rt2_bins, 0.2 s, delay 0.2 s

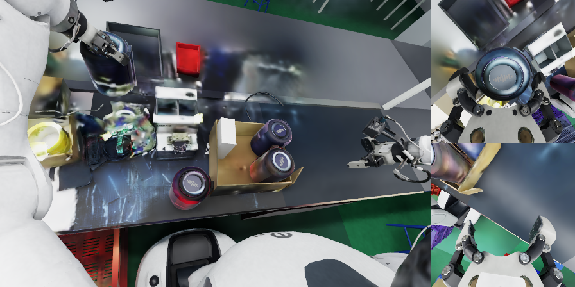R 332 -455 223, 32 23 -92, 59 -81 0, 120. L 616 323 292, 43 -32 -84, -59 -80 0, 120. Camera 150 205 711, 40 -29 -87, -13 -96 27

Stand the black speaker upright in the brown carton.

0 128 128 128 128 128 128 0 120 88 130 127 126 112 86
